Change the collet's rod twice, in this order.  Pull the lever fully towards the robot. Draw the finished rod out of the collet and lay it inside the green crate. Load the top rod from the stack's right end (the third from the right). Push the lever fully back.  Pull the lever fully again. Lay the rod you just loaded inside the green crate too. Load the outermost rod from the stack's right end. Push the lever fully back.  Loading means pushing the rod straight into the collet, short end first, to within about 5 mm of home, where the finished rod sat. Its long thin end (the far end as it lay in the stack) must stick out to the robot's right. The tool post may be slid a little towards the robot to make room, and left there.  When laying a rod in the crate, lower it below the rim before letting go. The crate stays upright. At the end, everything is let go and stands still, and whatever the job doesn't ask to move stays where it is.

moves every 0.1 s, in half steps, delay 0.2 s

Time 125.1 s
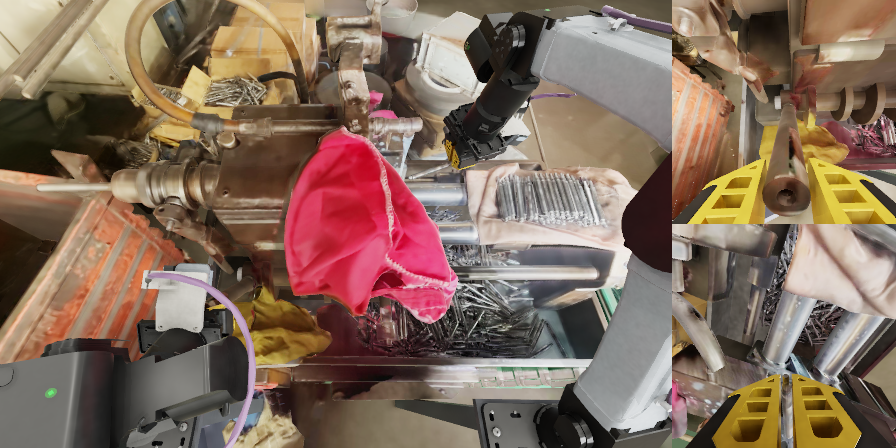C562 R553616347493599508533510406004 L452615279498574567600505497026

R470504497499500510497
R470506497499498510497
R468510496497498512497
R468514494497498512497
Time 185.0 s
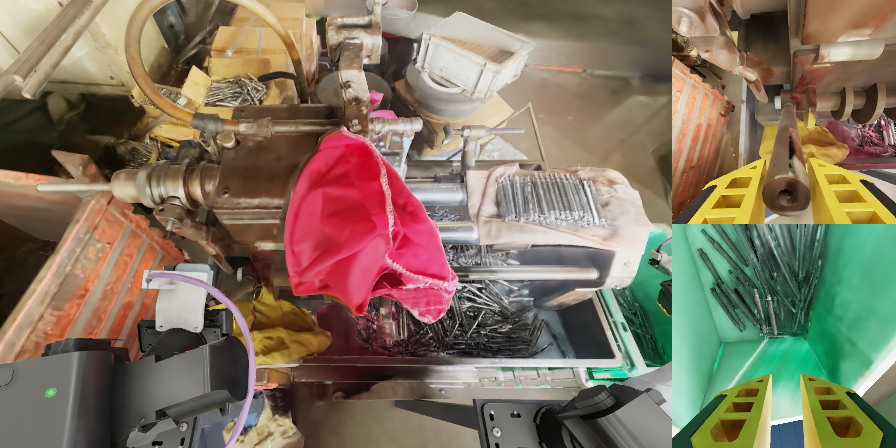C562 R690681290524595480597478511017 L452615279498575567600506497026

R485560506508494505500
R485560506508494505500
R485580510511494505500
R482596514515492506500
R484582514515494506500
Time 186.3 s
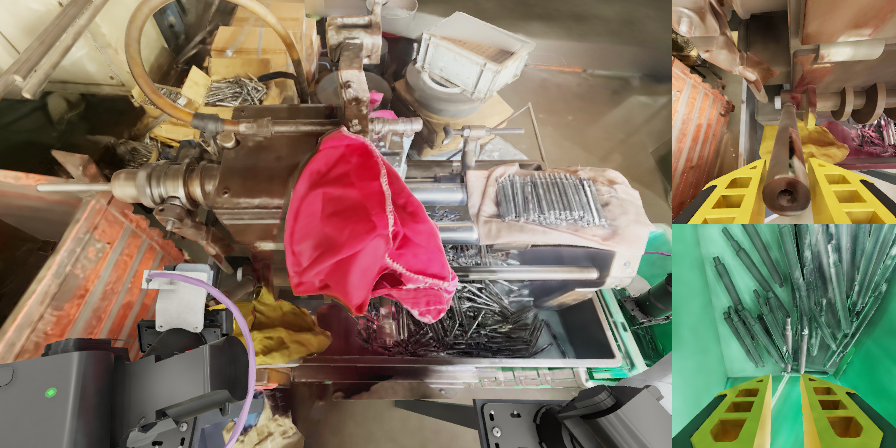C562 R683706290519597487597483516017 L452615279498575567600506497026

R510540521512498499500
R506530519512498499500
R504528517512498499500
R504528517512498499500
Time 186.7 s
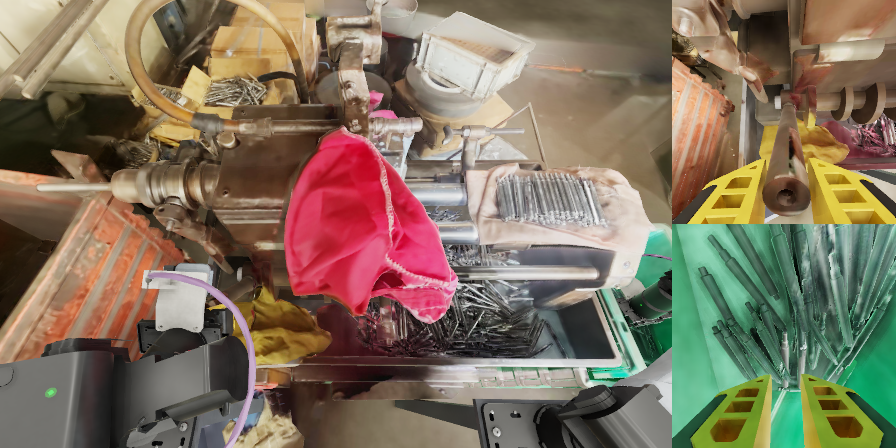C562 R684710290519597489597483517017 L452615279498575567600506497026

R502532516510498499500
R502536516510498501500
R502532514510498501500
R504524517510498499500
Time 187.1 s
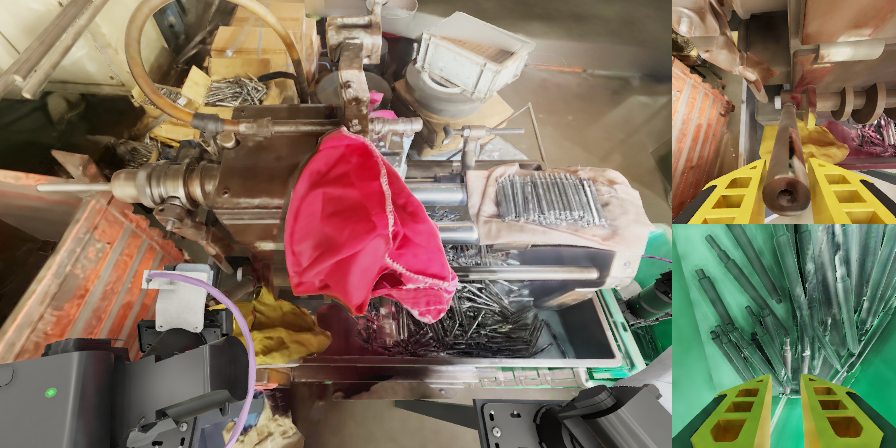C562 R684712290520597489597482517017 L452615279498575567600506497026

R500518514510498501500
R502516514510500501500
R502516514510500501500
R502516514510500501500
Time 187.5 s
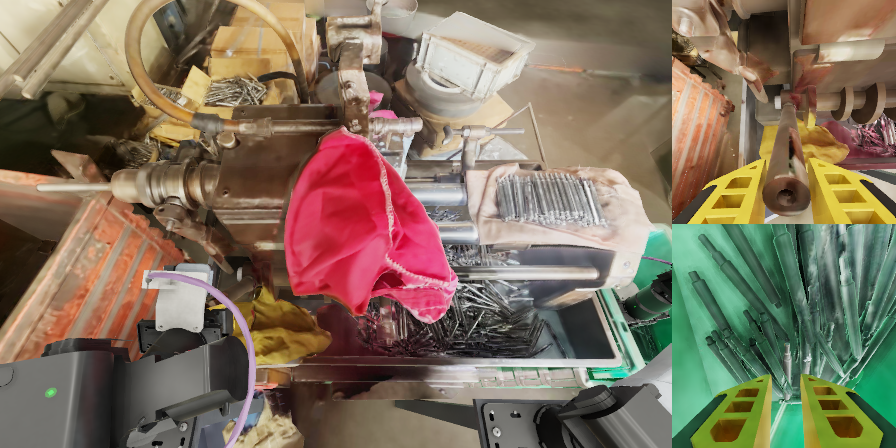C562 R684714290520597489597482517017 L452615279498575567600506497026

R499516512510500501500
R497518512510500501500
R497518512510500501500
R497518512510500501500
R495518511510500503500
R495518511510498503500
R495516509508500503500
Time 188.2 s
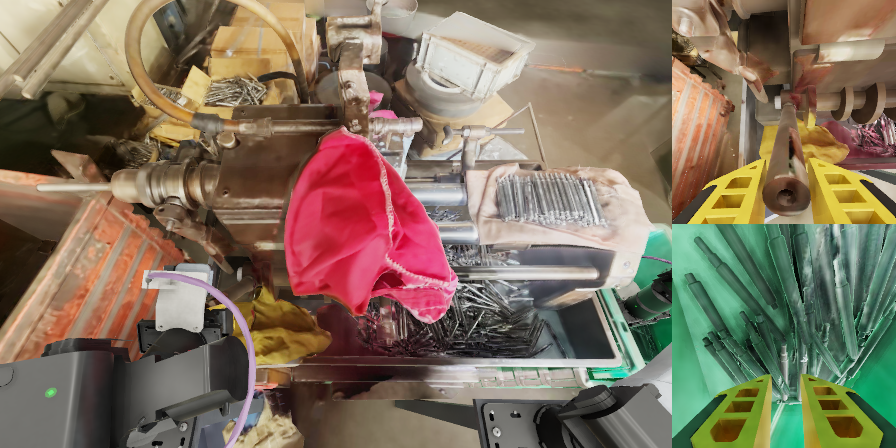C562 R685714291520597490597482517017 L452615279498575567600506497026

R499512508506500501500
R499512508506500501500
R501512508506500501500
R501510508506500501500
R501510508506500501500
R503510508506500499500
R503510510506500499500
R503510508506500499500
R501510508506500501500
R501510508506500501500
R501510508506500501500
R505520509506500501500
R507530509506500501500
R507532507506500503500
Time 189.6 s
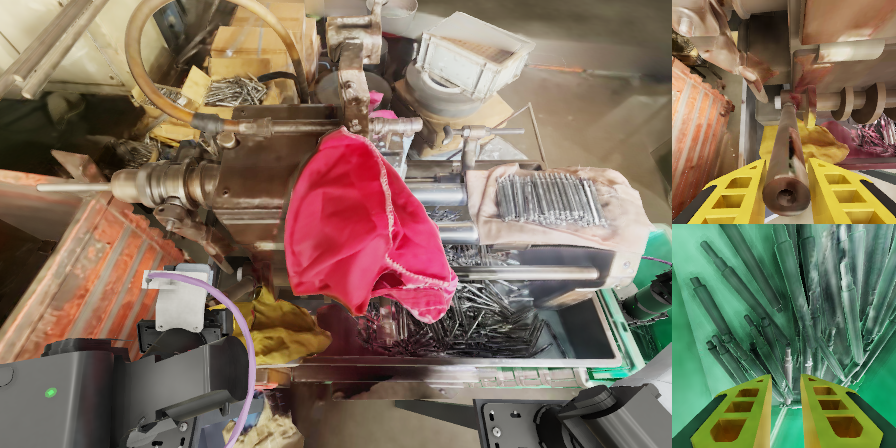C562 R684715291519598491597482517017 L452615279498575567600506497026

R502528504
R498522502504500504500
R494516499501500506500
R492516499501500506500
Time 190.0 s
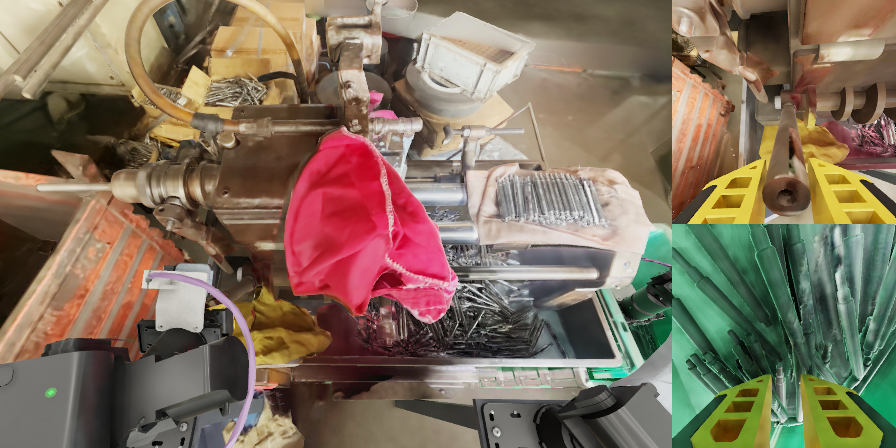C562 R687719292521598493597480516017 L452615279498575567600506497026

R492518499501500506500
R490516497501500508500
R490516497501500508500
R488514497501500508500
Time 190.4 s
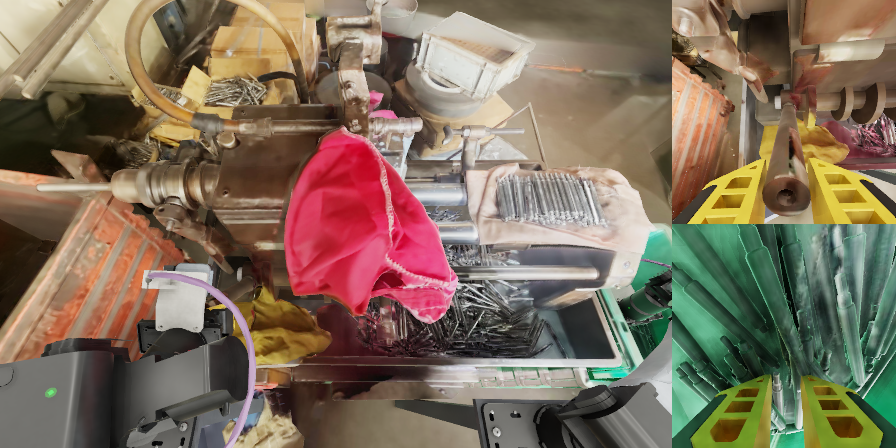C562 R687721293521598493597480516017 L452615279498575567600506497026

R488514497501500506500
R488514497
R488514497
R488514497
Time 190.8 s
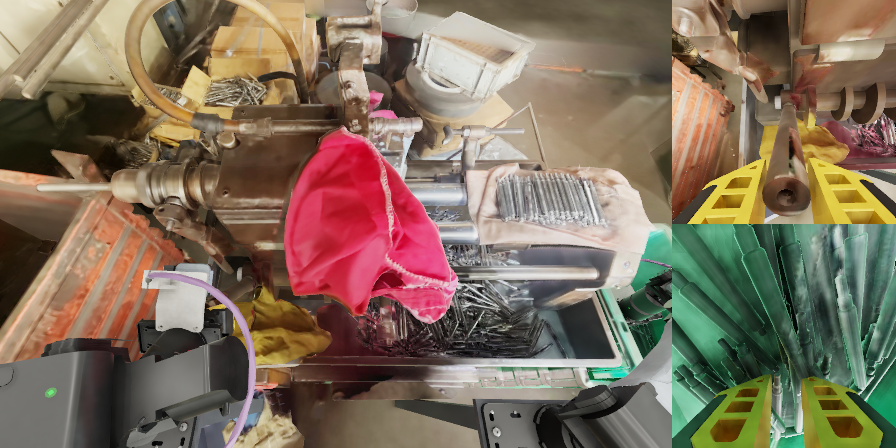C562 R687721293520598493597481516017 L452615279498575567600506497026

R486514496
R488514497
R488512497
R488512497
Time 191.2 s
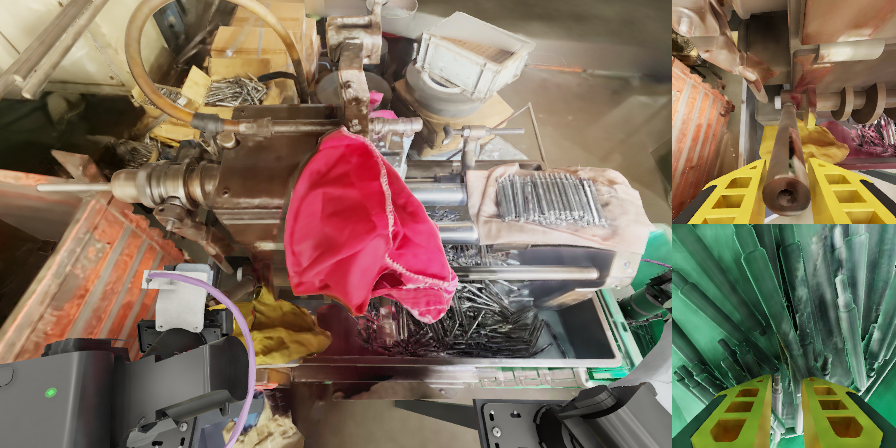C562 R687721293520598493597481516017 L452615279498575567600506497026

R489512495
R489512495
R488512497
R489512495
R489512495
R488512497
R483516494499500506500
R479518490499500508500
R475520489499500510500
R473522487499500510500
R473522487497500510500
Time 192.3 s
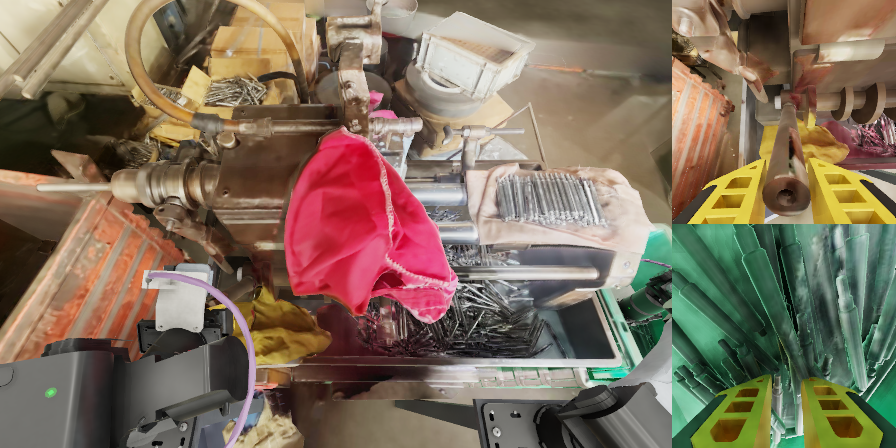C562 R687721293520598494597481516017 L452615279498575567600506497026

R479516490497500508500
R487508494499500506500
R487508494
R487508494
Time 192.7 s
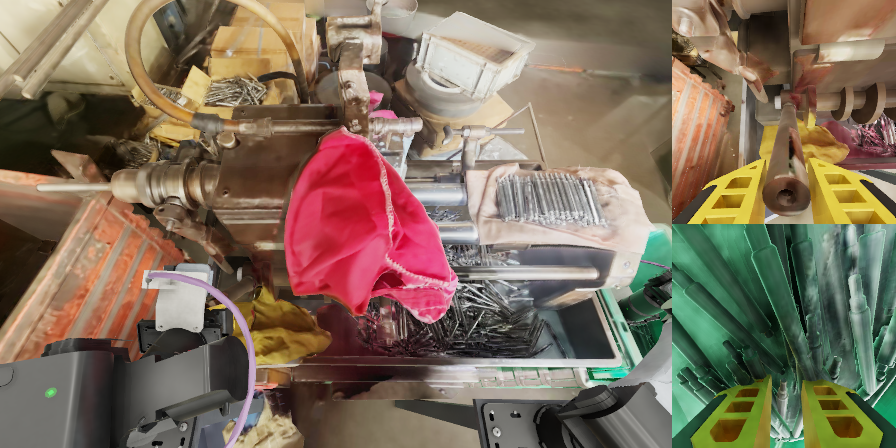C562 R686722292519598494597482516017 L452615279498575567600506497026

R487508492
R487508492
R487508494
R487508494
R487508494
R487508494
R487508494
R487508494
R489508495
R489508495
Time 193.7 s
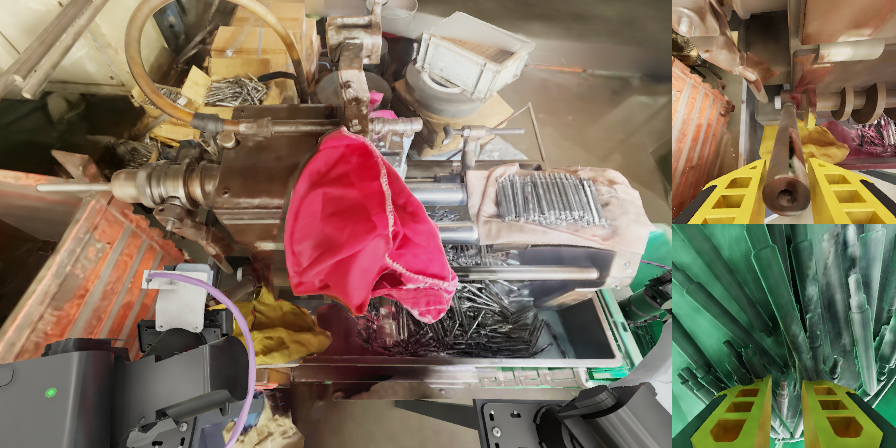C562 R686722292518598494597483515017 L452615279498575567600506497026

R491508495
R491508495
R489508495
R489508495
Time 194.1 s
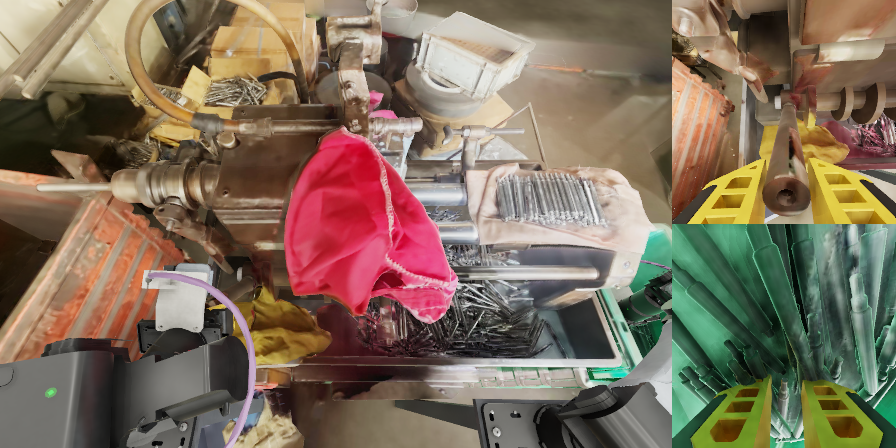C562 R686722292518598494597483515017 L452615279498575567600506497026

R491508495
R491508495
R489508495
R491508495
R491508495498500502495
R491508495498500502495
R491508495498500502495
R494508495498500500495
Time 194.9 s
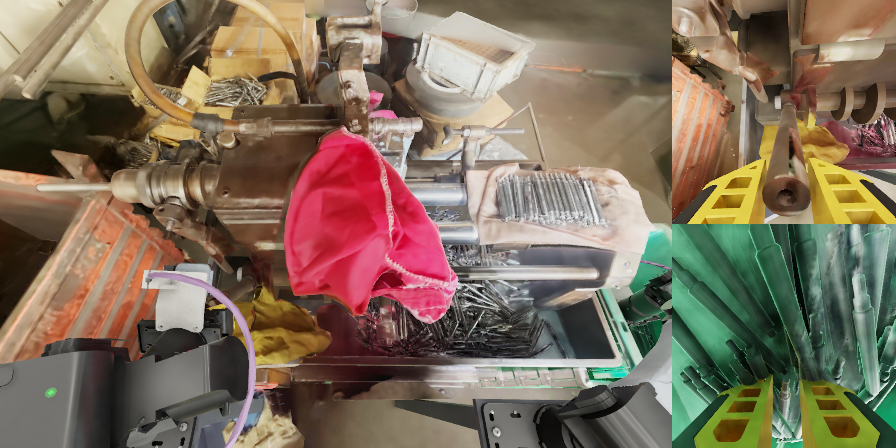C562 R686722292517598494598484515013 L452615279498575567600506497026

R494508495498500500495
R496506496498500498495
R498506498
R500506498
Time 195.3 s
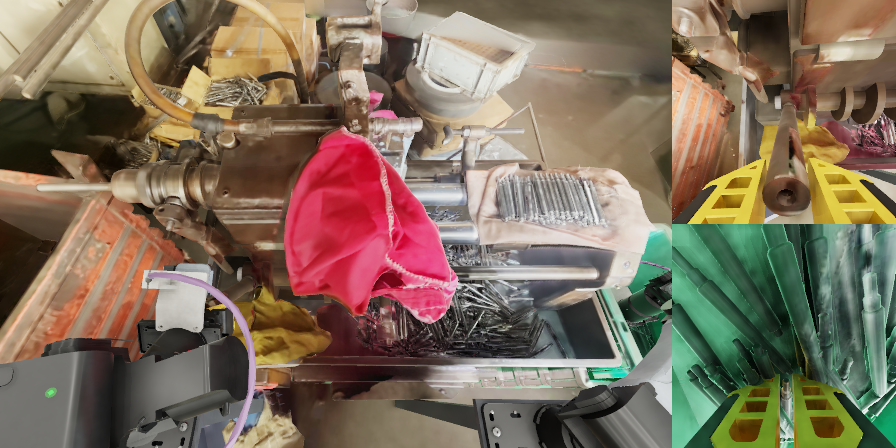C562 R685722292516599494598486515005 L452615279498575567600506497026

R498506496
R500506498498500498508
R498506498
R500506498
R500506498
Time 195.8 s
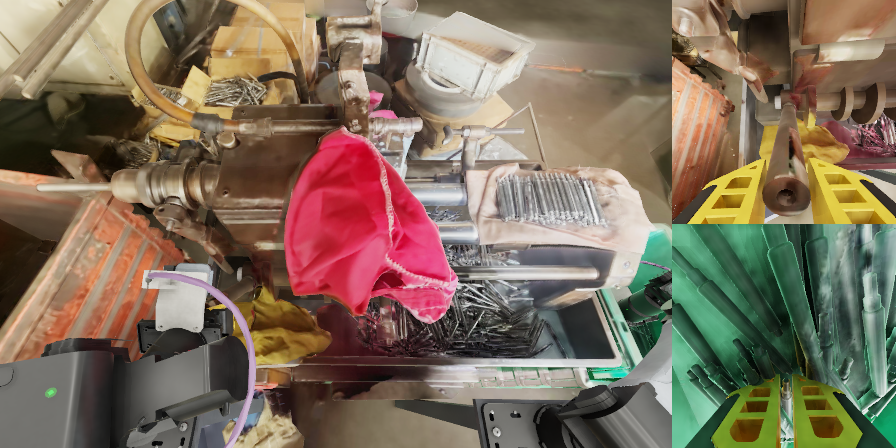C562 R685722292516599494598486515005 L452615279498575567600506497026

R500506498
R500506498
R500506498
R500506498
R500506498
R500506498
R500506498
R500506498
R500506498
R504478496508502499500
R512450497516504500500
R511436495522506502500
R522420500528506503500
R543406513536506498500
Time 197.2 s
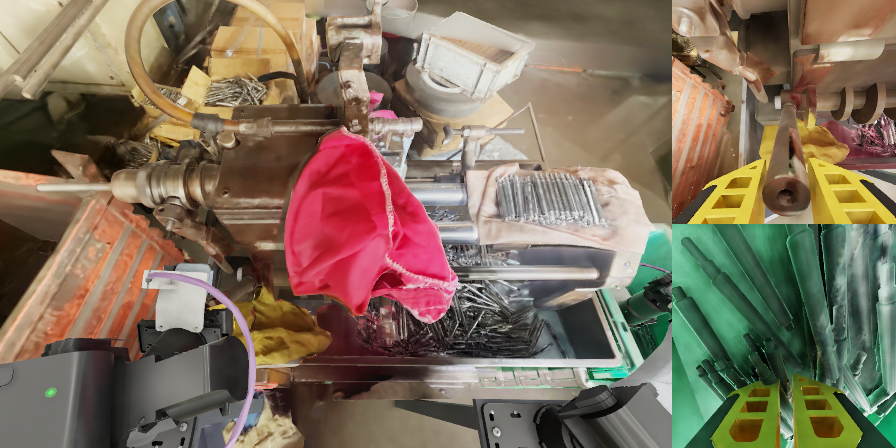C562 R681723289511599495599489514005 L452615279498575567600506497026

R560392525547504493500
R573382528553504490500
R578380521556504488500
R577384515555504490500
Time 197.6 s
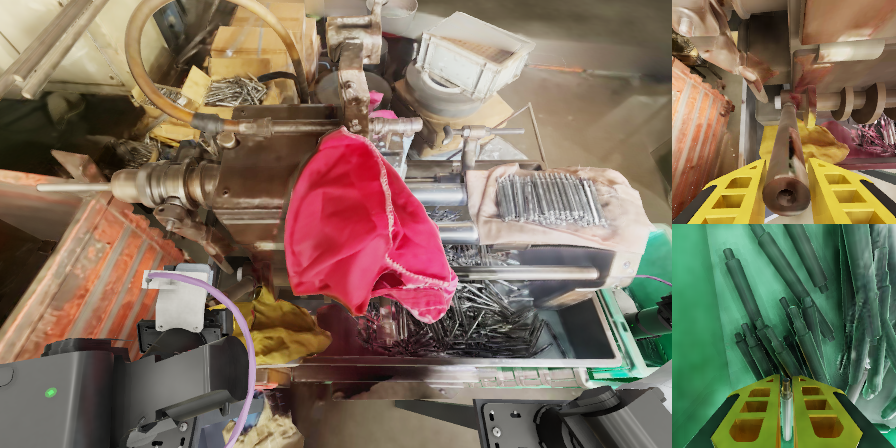C562 R678718285503600509600496507005 L452615279498575567600506497026

R574386508553502490500
R567404513540500486500
R560420519524498483500
R556436522512496481500
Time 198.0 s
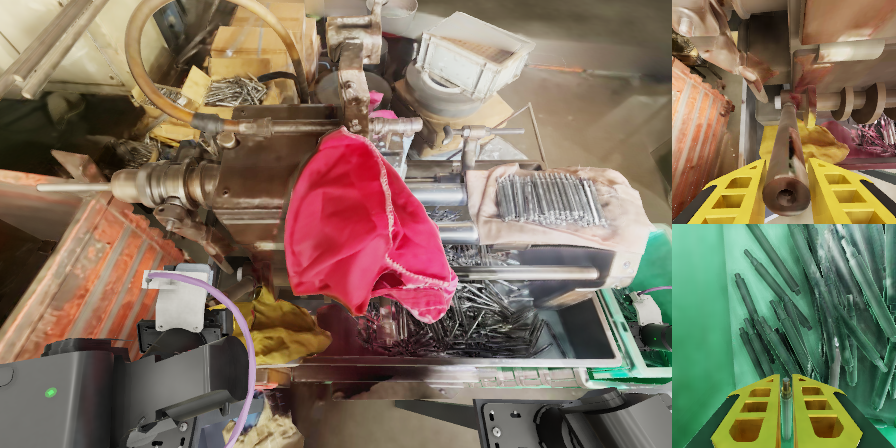C562 R680712284499595532600500501005 L452615279498575567600506497026

R554442524510494481500
R552444524508496483500
R554442524508496483500
R554442524510498483500
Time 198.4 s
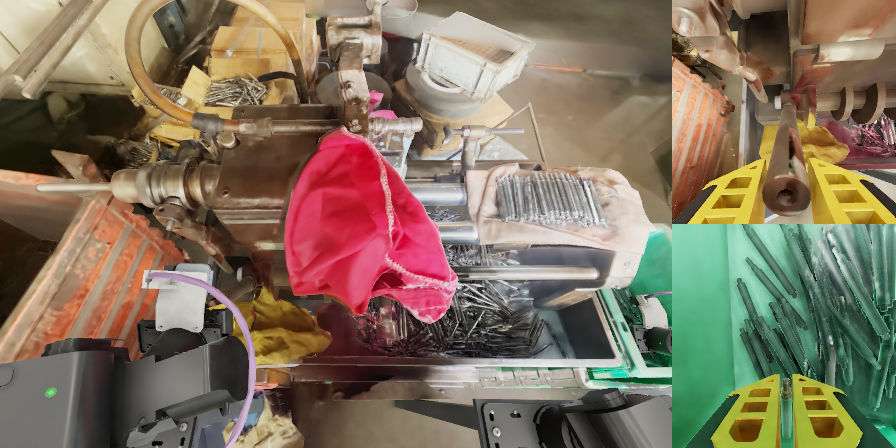C562 R681712284500594533600500502005 L452615279498575567600506497026

R554442524510498483500
R554442524508498483500
R554442524508498483500
R554442524510498483500
R554442524510498483500
R554442524508498483500
R554442524508498483500
R554442524510498483500
R554442524510498483500
R554442524508498483500
R554442524508498483500
R500500500500500500500
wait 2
R508490501
R514484502
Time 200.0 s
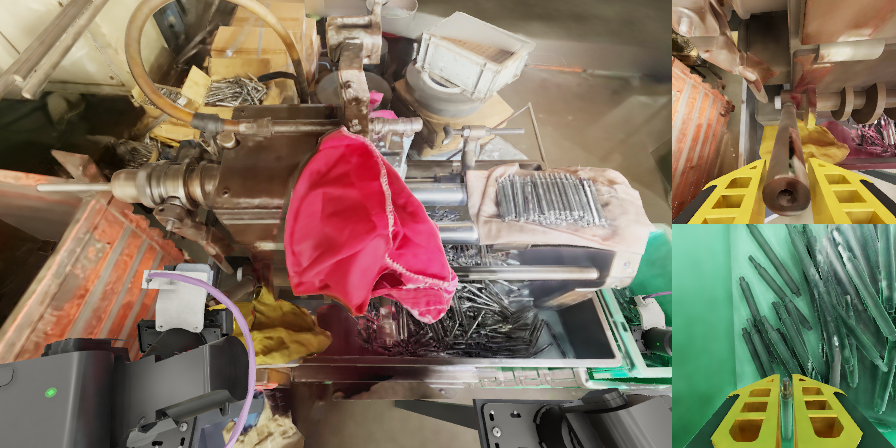C562 R679714284498594534600501503005 L452615279498575567600506497026

R516484502
R516484502
R541466511501500492500
R568446518503498488500
R568446508501498490500
R549456491498498496500
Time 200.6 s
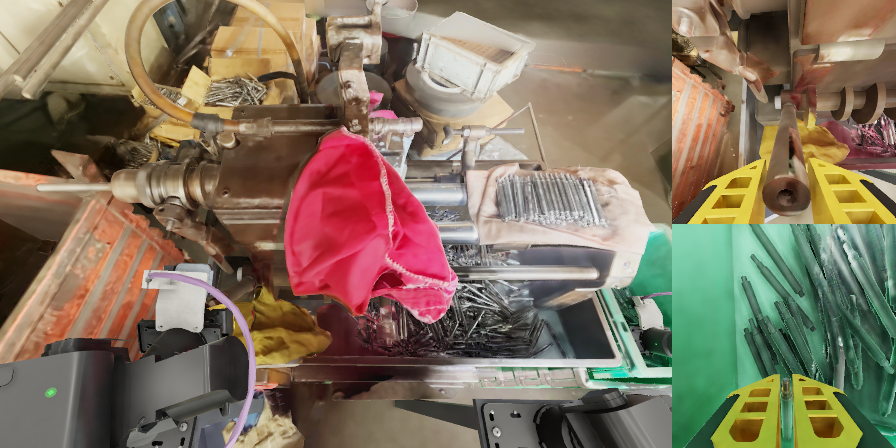C562 R682713284499594534600500503005 L452615279498575567600506497026

R517470476490500503500
R503474470481500508500
R505472476471498505500
R506468479461498504500
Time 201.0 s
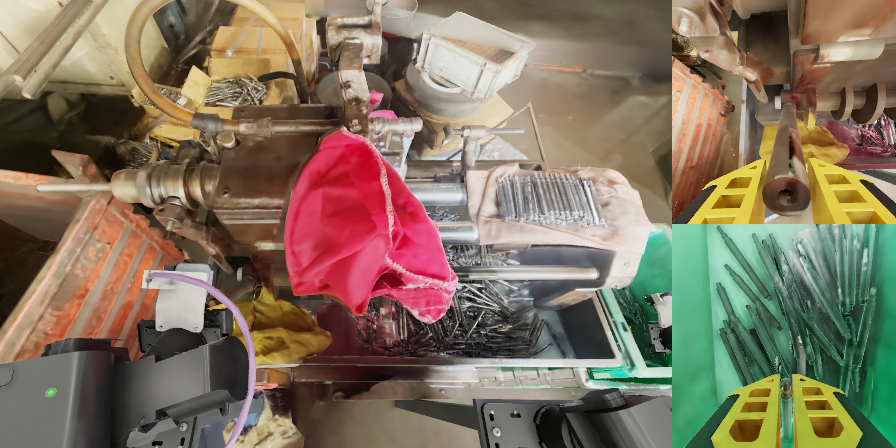C562 R687709283501594533600498503005 L452615279498575567600506497026

R507470475454498501500
R508470469448500498500
R506470462446502496500
R504470460446504496500
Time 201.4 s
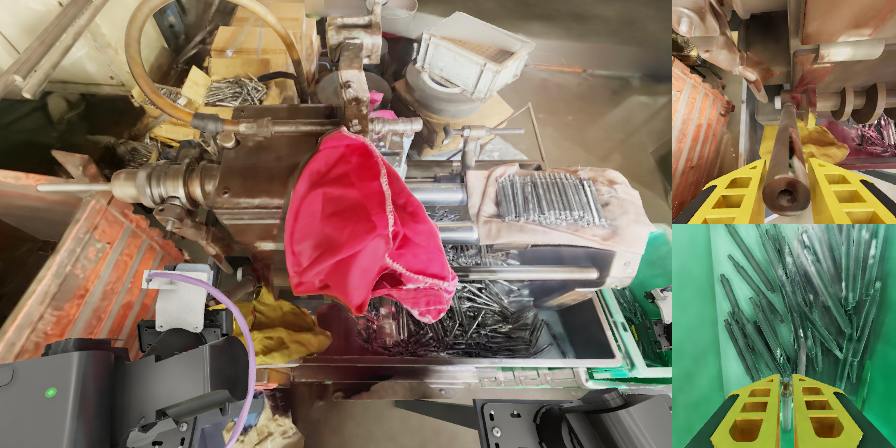C562 R688706284499598520600500506005 L452615279498575567600506497026

R505470456444506494500
R505468452443508492500
R504468448443508490500
R502468444441508487500
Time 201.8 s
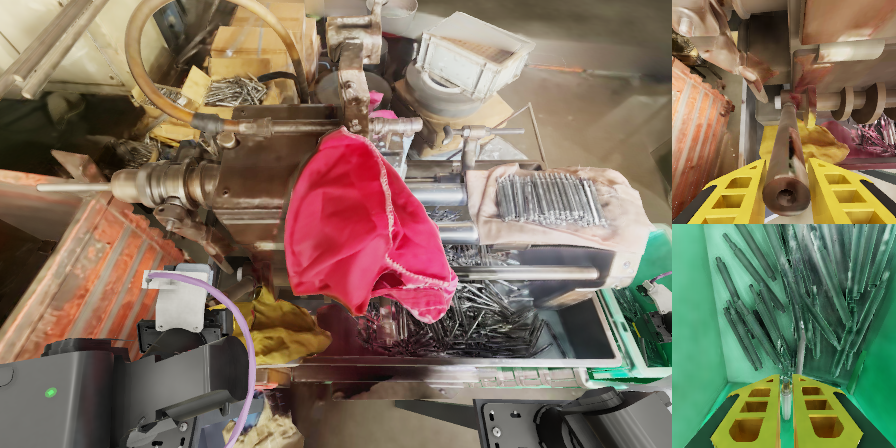C562 R687704284501600502600499508005 L452615279498575567600506497026

R501468440439508487500
R501466436437510487500
R500464432435510487500
R498464429435510485500
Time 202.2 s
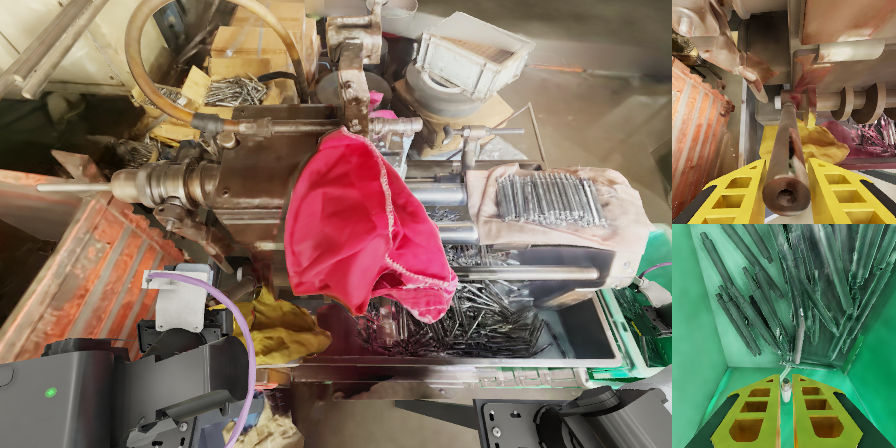C562 R687703283507599484599495508005 L452615279498575567600506497026

R494462425433510485500
R493462423431512484500
R494464427443510490500
R494464429453508493500
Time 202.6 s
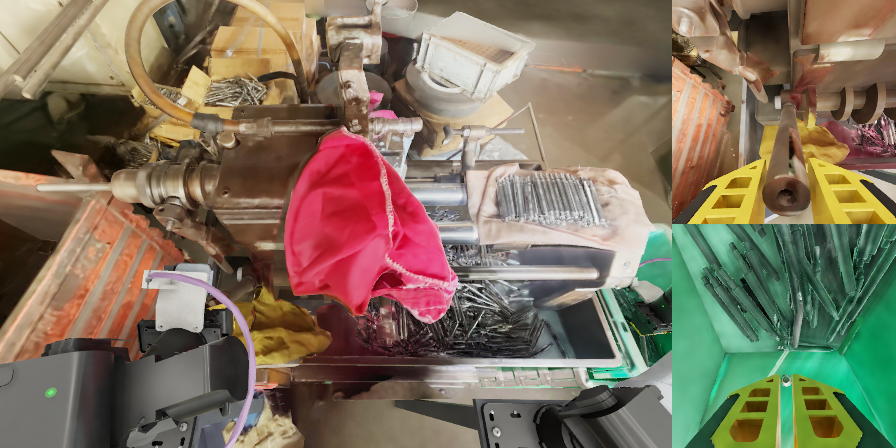C562 R687702281513593467599489508005 L452615279498575567600506497026

R496462429462508498500
R496464429466506498500
R496466431466506500500
R496468431468506500500
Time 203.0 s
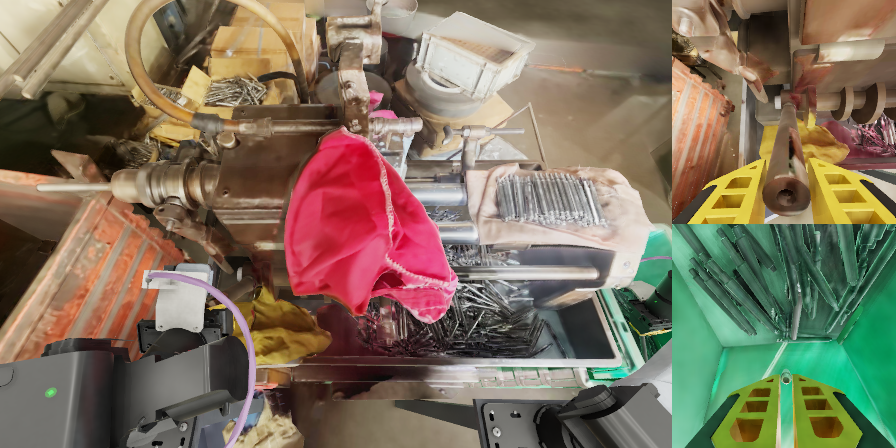C562 R687702281515591461599486507005 L452615279498575567600506497026

R496468431468506500500
R495468433468506500500
R495468433468506500500
R495468433468506500500
R495468433468506500500
R495468433468504500500
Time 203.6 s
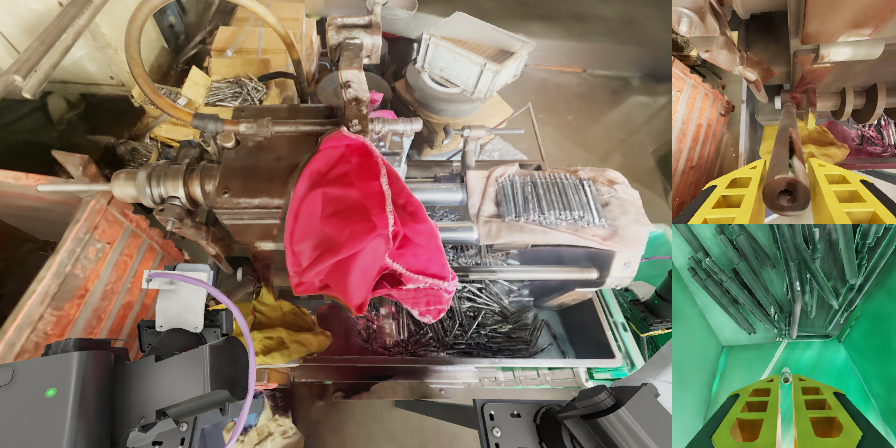C562 R687702281516590460599486507005 L452615279498575567600506497026

R495470435470504501500
R495472437470504501500
R495472439472504503500
R495472439472504503500
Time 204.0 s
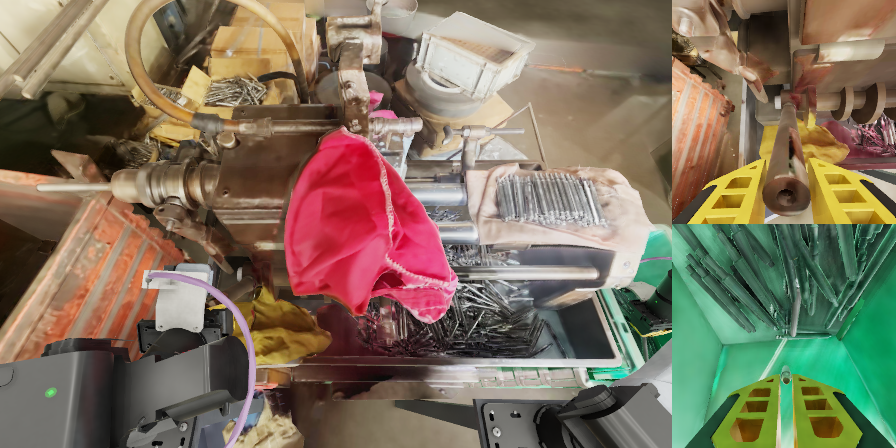C562 R687701280516590459599486507005 L452615279498575567600506497026

R494472441472504501500
R494474441474504501500
R494476441474504501500
R494474441474504501500
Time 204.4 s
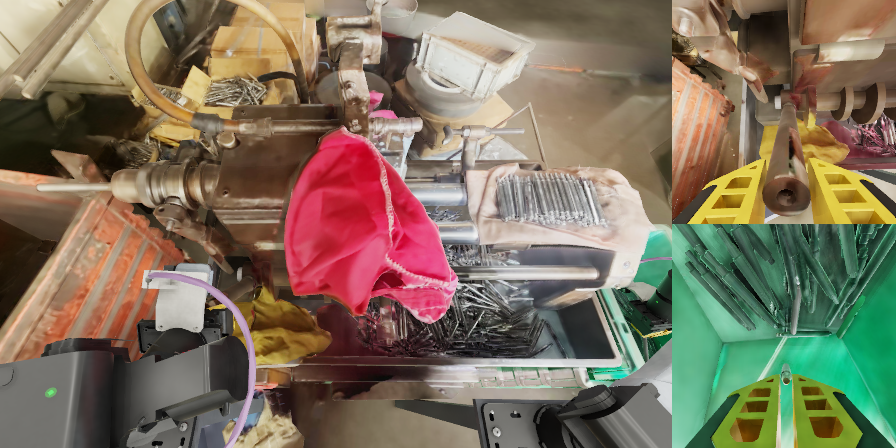C562 R687701280516589458599486507004 L452615279498575567600506497026

R494476441474504501500
R494476441474504501500
R494476441474502501500
R494476441474504501500
R494476441474504501500
R494476443474504501500
R494476443474504501500
R500500500500500500500
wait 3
R500492484496502504500
R499486472493504505500
R498482460491506509500
R498476447489506511500
R495474437485508512500
R492474429480506514500
R490474426478506514500
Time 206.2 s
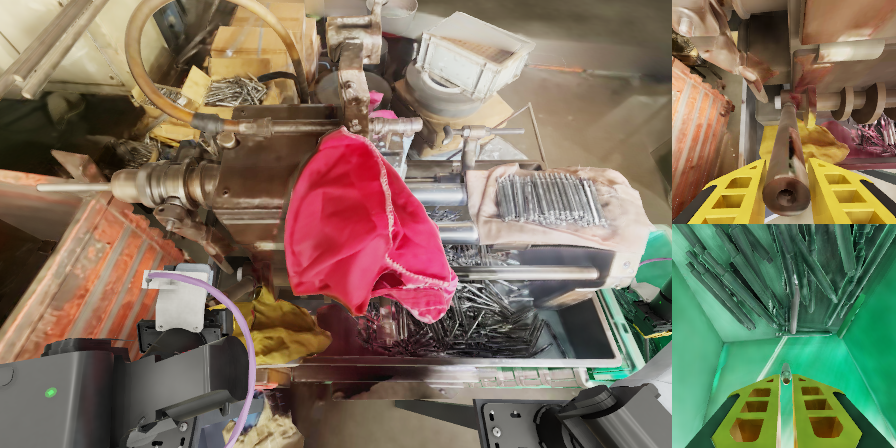C562 R687700280514590460599487505004 L452615279498575567600506497026

R489476422476506513500
R487478422476506513500
R485482420476504513500
R485482420476504513500
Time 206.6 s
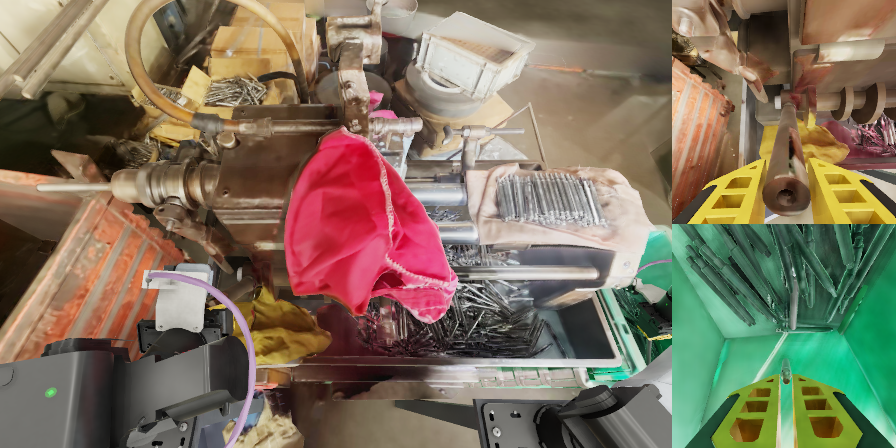C562 R688699278511591459599489503005 L452615279498575567600506497026

R484484424476504513500
R484486442481500512500
R484486464483496510500
R485488474485494508500
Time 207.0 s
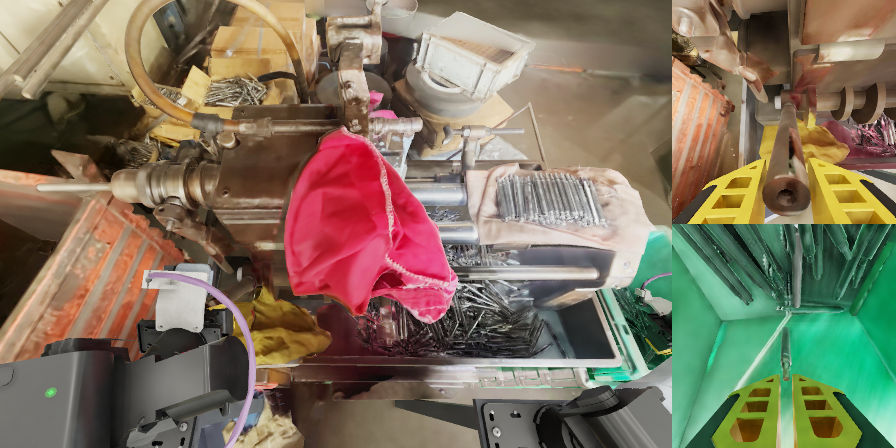C562 R688698269506589454600493498004 L452615279498575567600506497026

R486490480487494509500
R486490482489494507500
R488490485489496507500
R490490485489496507500
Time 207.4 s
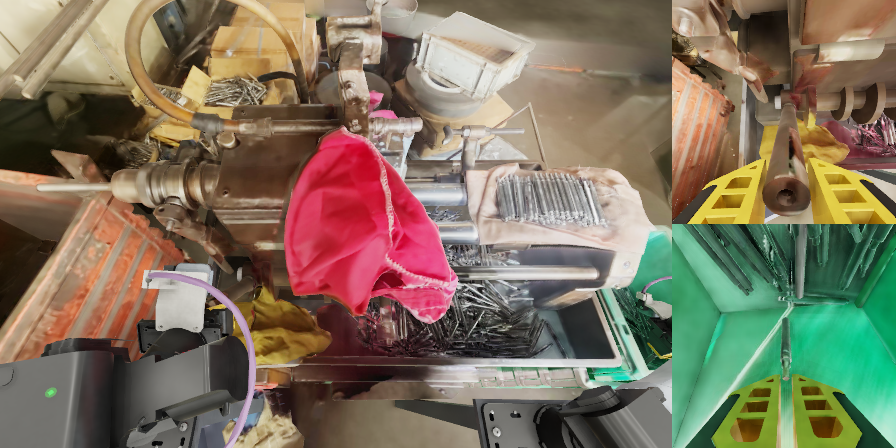C562 R687698268505588453600494499004 L452615279498575567600506497026

R493488487491496505500
R495486489492496503500
R499484492492496503500
R499486492492496503500
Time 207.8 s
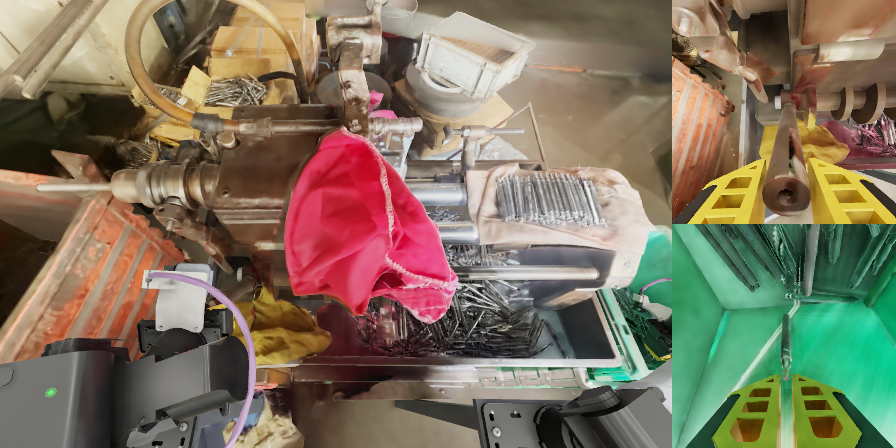C562 R686698267503587452600495499004 L452615279498575567600506497026

R499484492492496503500
R499484492494496503500
R499484492494496503500
R499484492494496503500
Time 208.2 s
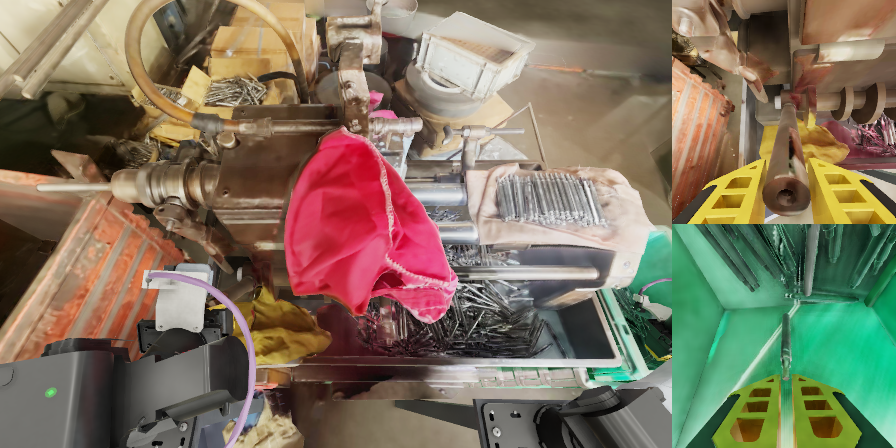C562 R686698267503587452600495499004 L452615279498575567600506497026

R499484492494496503500
R499484492494496503500
R499490490494496503500
R499494490494496501500
R499498488494496501500
R497502488494496501500
R498504486494498501500
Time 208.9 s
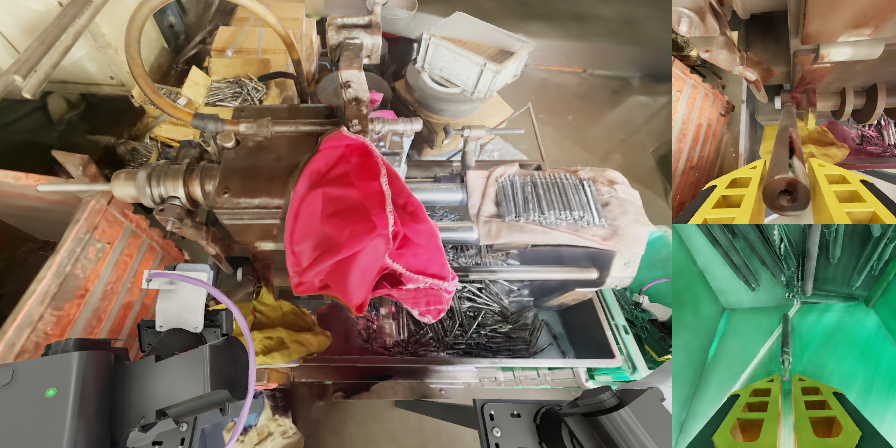C562 R686698267503587452600496500004 L452615279498575567600506497026

R498506486494498501500
R498506486494498501500
R500508486494498501500
R501504490
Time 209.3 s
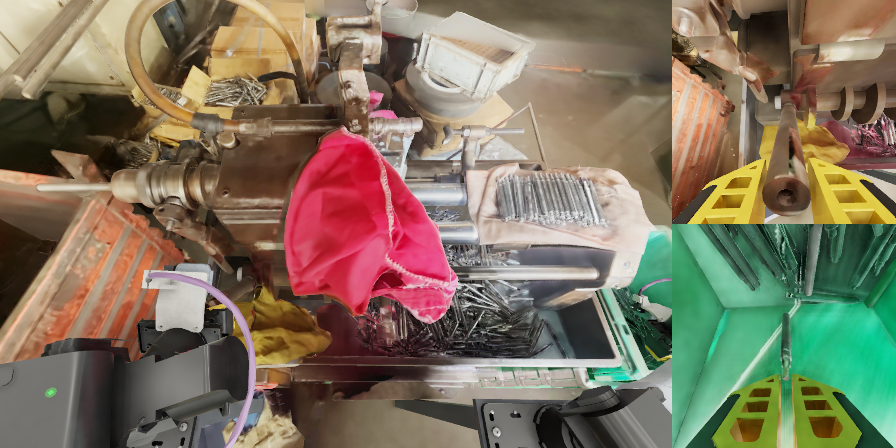C562 R686699266503587451600497500004 L452615279498575567600506497026

R503500492
R503496494
R502496496
R502496496
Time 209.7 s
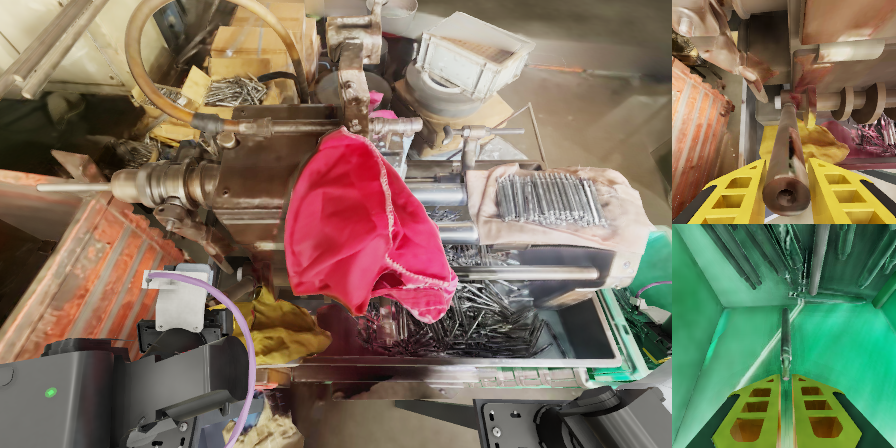C562 R685700265503587450600497500004 L452615279498575567600506497026

R502496496
R502496496
R502496496
R502496496
R502496496
R502496496
R502496496
R502496496
R502496498
R502496498
R502500498
R502506498
R502510498
R502512498
R504508500
R504508500
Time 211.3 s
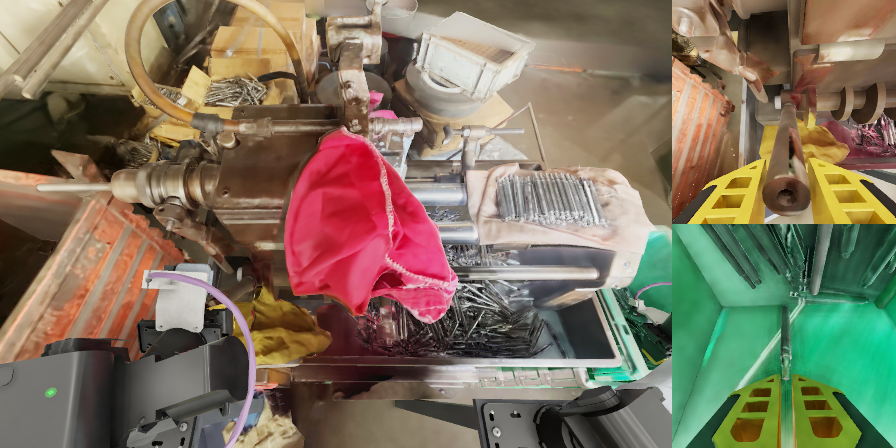C562 R685701265502586449600497501004 L452615279498575567600506497026

R504510500
R502510500
R502510500
R502510500
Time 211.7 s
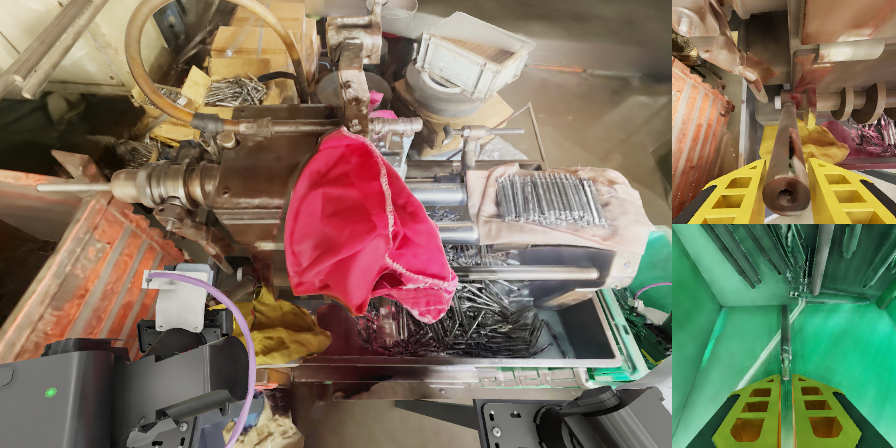C562 R685701265502586449600498501004 L452615279498575567600506497026

R502510500
R502510500
R502510500
R502510500
R502510500
R502510500
R502510500
R502510500
R502510500
R502510500
R502510500
R502510500
R502510502
R502516502
R502520502
R502524502
R498528504
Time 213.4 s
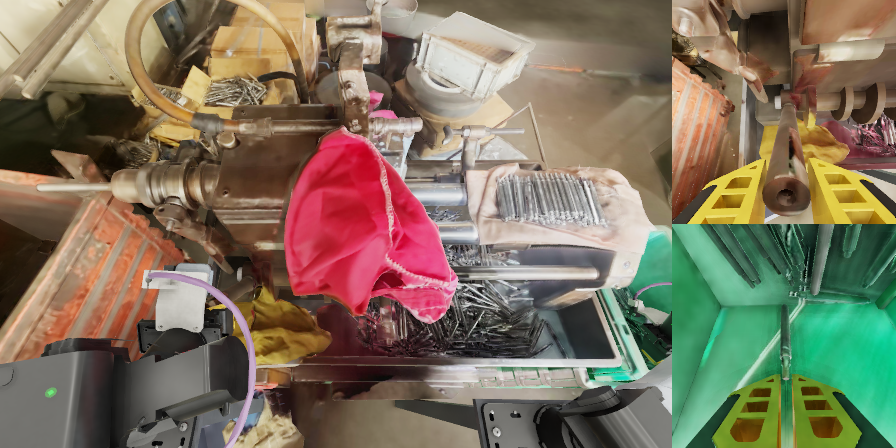C562 R686701265503586448600498501004 L452615279498575567600506497026

R496526504
R494526503
R494526503
R494526503
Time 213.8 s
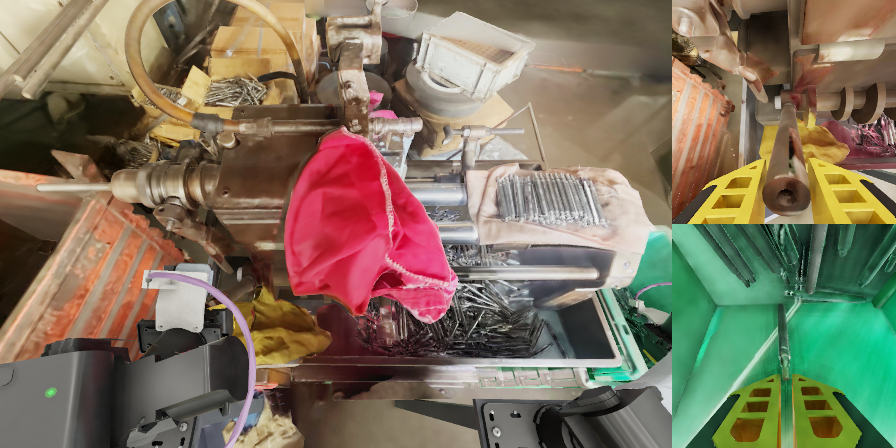C562 R686701264503585448600497501004 L452615279498575567600506497026

R494520503
R494514503
R494514503
R494514503
R494514503
R494514503
R494514503
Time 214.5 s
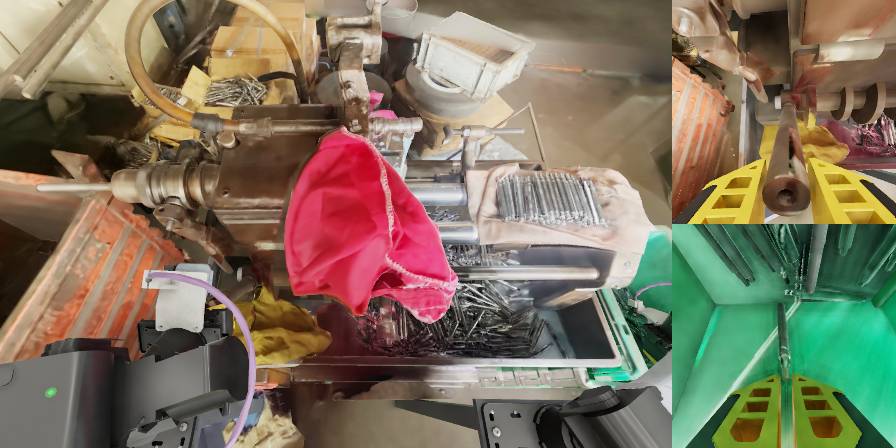C562 R686701264504585447600497502004 L452615279498575567600506497026

R494514503506502499500
R493516505506502501500
R493516505506502501500
R493514505506502501500
